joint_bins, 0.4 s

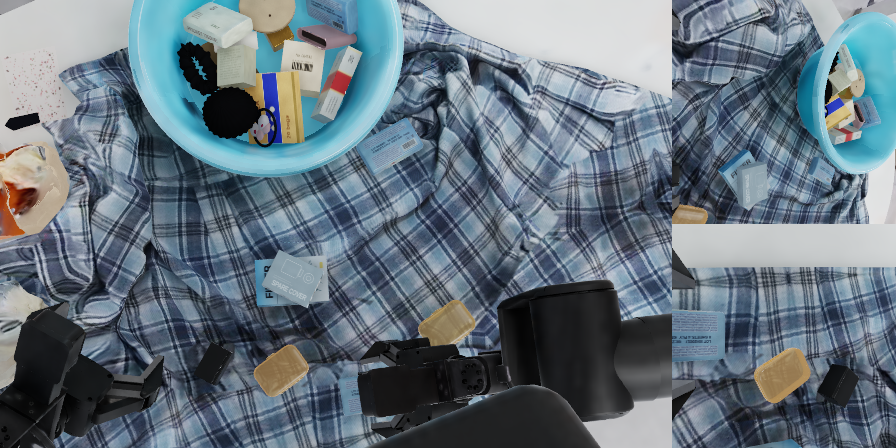R joints -11 -50 70 -138 -18 56 4, 148 -13 41, 11 56 -82, 98 -18 0, 68. L joints 21 107 -29 -136 64 -3 10, 298 226 163, 48 -53 -70, -74 -67 0, 106. Camera 153 36 1093, 19 -7 -98, -33 -94 0

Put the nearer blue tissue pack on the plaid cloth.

126 133 132 139 132 123 130 58 128 128 128 128 128 128 128 255
